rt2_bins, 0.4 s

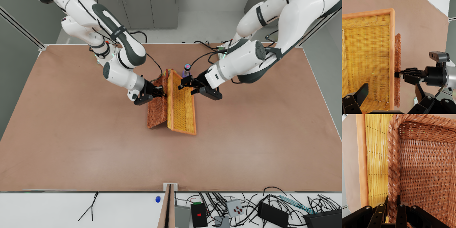R 444 -27 204, -2 66 -75, 0 -75 -66, 18. L 482 90 327, 1 -66 -75, 2 -75 66, 89. Camera 822 25 938, -33 -1 -94, 0 100 -1

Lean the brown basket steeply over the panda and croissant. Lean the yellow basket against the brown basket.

0 128 130 128 128 128 128 253 128 129 129 128 128 128 0
